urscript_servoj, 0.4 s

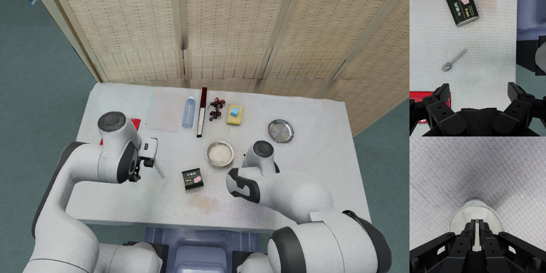R joints -2 0 12 -158 0 157 99, 385 -180 74, -1 0 -100, -72 69 1, 6. L joints -1 -40 1 -154 0 112 46, 325 248 295, -3 0 -100, -100 2 3, 85. Camera 67 6 1162, 42 2 -91, 8 -100 2
servoj([-0.0378, -0.0057, 0.2164, -2.7508, 0.0060, 2.7399, 1.7209]) # right
rq_move(238) # right
servoj([-0.0122, -0.6981, 0.0100, -2.6822, 0.0050, 1.9523, 0.7958]) # left
rq_move(0) # left

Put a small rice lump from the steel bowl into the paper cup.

servoj([-0.0384, 0.0024, 0.2164, -2.7508, -0.0002, 2.7484, 1.7260]) # right
rq_move(255) # right
